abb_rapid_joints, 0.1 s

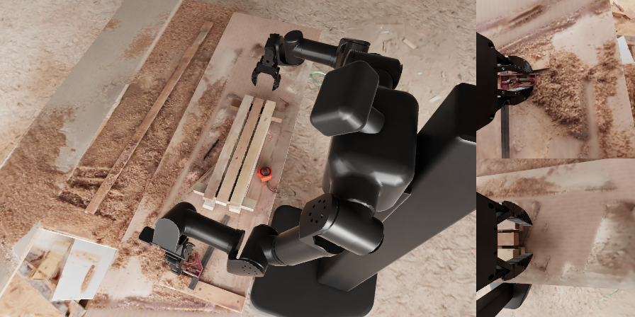R joints -3 -50 -3 -70 -138 17 -73, 356 -567 107, 6 0 -100, -100 1 -6, 76. L joints -31 6 -10 -64 -29 89 -35, 429 292 34, 1 5 -100, -12 -99 -5, 34. Camera 145 522 1329, 15 -48 -86, -95 -30 0
T_ROB_R: MoveAbsJ [-2.8,-50.1,-3.3,-69.8,-138.1,16.9,-73.5], vmax, fine, tool0;
T_ROB_R: g_MoveTo 75.8;
T_ROB_L: MoveAbsJ [-31.2,5.6,-9.7,-64.2,-28.9,89.3,-34.7], vmax, fine, tool0;
T_ROB_L: g_MoveTo 33.9;

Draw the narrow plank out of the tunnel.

T_ROB_R: g_MoveTo 75.2;
T_ROB_L: MoveAbsJ [-31.5,2.8,-3.1,-63.2,-32.4,89.4,-32.8], vmax, fine, tool0;
T_ROB_L: g_MoveTo 0.0;
